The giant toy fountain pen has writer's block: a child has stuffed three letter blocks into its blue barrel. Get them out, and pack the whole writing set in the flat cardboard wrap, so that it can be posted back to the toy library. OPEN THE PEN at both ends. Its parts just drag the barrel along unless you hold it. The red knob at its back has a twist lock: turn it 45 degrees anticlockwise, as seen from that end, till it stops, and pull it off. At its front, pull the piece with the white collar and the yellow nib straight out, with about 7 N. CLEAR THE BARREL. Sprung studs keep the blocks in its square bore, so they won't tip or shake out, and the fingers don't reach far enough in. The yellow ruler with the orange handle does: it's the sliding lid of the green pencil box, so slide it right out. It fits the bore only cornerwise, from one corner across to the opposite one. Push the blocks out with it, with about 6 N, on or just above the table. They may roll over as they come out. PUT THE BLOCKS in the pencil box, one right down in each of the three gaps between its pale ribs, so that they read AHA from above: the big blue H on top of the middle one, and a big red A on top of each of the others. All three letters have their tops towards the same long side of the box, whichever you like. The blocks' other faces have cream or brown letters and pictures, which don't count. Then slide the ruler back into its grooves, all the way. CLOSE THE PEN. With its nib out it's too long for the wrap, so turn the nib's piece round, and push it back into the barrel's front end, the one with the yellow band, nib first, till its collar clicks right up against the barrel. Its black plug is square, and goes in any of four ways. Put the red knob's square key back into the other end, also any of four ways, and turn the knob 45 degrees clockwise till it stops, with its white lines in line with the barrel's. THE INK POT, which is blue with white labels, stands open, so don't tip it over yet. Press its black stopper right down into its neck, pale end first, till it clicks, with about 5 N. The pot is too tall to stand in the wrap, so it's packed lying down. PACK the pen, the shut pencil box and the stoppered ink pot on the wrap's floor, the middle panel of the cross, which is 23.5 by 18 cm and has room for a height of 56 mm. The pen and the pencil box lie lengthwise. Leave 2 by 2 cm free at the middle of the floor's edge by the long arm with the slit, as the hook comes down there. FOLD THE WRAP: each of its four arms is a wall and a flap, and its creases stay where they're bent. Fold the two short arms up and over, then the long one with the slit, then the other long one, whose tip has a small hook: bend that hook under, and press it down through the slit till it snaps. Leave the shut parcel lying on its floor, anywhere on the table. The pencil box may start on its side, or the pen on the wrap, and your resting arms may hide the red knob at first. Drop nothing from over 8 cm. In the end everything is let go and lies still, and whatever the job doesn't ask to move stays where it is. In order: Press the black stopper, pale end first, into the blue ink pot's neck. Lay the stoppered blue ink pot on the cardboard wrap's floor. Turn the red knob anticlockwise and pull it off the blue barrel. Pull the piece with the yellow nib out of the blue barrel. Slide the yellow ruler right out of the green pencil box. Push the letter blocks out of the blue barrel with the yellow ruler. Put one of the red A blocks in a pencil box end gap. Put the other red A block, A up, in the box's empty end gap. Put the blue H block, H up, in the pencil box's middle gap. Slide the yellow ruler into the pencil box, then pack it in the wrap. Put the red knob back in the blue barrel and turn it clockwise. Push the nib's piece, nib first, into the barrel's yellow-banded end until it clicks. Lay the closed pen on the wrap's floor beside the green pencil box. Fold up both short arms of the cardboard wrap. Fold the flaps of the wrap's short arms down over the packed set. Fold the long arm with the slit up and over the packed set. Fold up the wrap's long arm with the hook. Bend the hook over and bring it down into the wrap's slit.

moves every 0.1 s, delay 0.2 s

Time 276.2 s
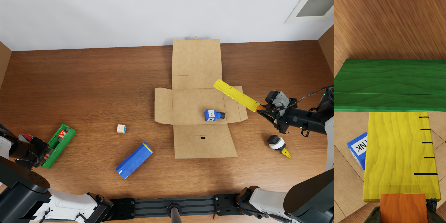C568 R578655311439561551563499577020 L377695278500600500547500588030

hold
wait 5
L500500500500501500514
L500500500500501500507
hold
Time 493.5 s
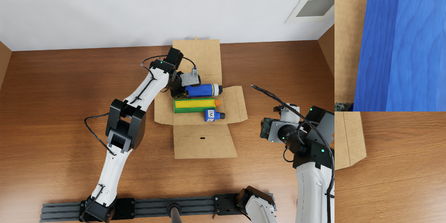C568 R590659300512581558599496485081 L520695350549587508515501401057

L500505494
L500505494
L500505494
L500505494
L500505494
L500505494
L500505494
L500505494
L500504495
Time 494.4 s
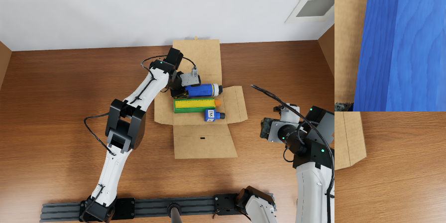C568 R590659300512581558599496485081 L520695350549587509515501401057

L500505495
L500505495
L500504495
L500504495498501501514
L500504495498501501507
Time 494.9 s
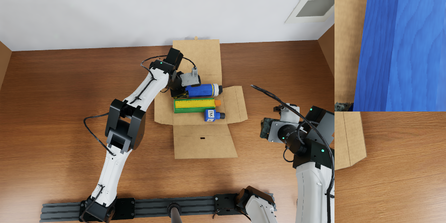C568 R590659300512581558599496485081 L520695350549587509515502401057

L500504495499501501505
L500504496
L499503497
L499501498
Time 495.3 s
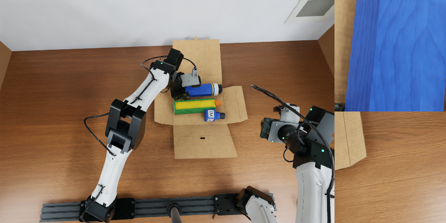C568 R590659300512581558599496485081 L520696349549587508514501401063

L499501498
R500502504499498505487 L499486501501500500500
R501504509498497510487 L500470505503499500500
R501504513497495513494 L500455509505499499500
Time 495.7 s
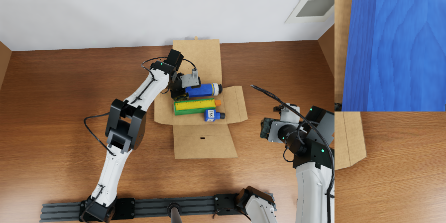C568 R591660300512581557599496485074 L520696349549587507514500401063

R498494513501495510500 L502456513507499498500
R498494516501493512488 L502458513507499498500
R498502517498493516488 L499462507503499500500
R499510520495492520482 L499461508503499500500
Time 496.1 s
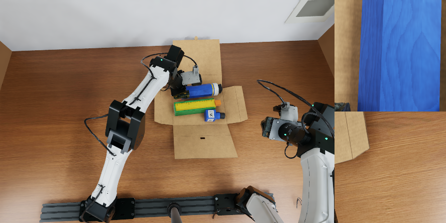C568 R591665301500586551598508485062 L520690349548587506514499401063

R497513520495491521487 L501465511505499499500
R498510522497491522482 L500482509503499500474
R499510522498491522488 L498495506501499501474
R499510522498492522482 L493499503500499501465
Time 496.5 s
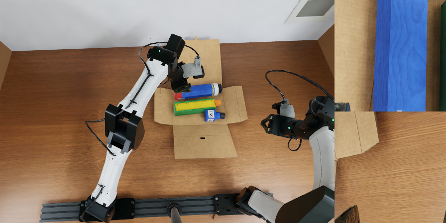C568 R591674305478590537595529486038 L520675350550586509514502401049

R499510522498492522487 L488497501500499502476
R499509521498492523483 L482496495500499499475
R501509521498493523488 L477492490501500495485
R501507520500494519485 L472485482503501491500
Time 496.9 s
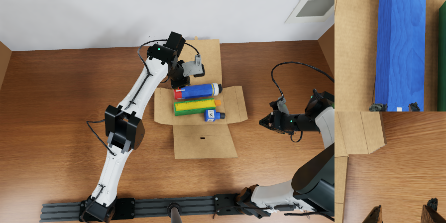C568 R591682308454585524585550485015 L520677348549587507514500401002

R502506519503495515490 L466477478504502487500
R503503518504496513500 L465477474504502486500
R501508515504498509500 L467482472503503486500
R498514512505499506500 L468487470502503486500
